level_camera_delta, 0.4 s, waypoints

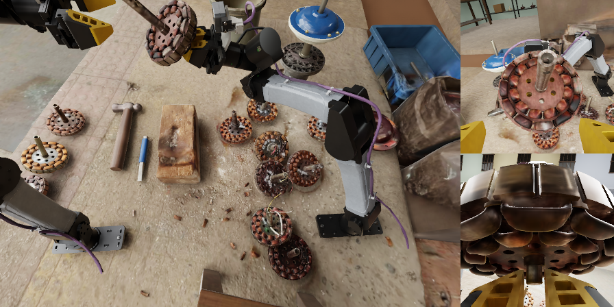R -100 302 426, -90 -38 -20, -15 -15 98, 12. L -224 233 411, 98 12 14, 12 12 -99, 69. Camera 716, 2 89 46, 100 -2 0

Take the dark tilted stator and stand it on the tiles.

R499502501500500500488 L518502497503500496501
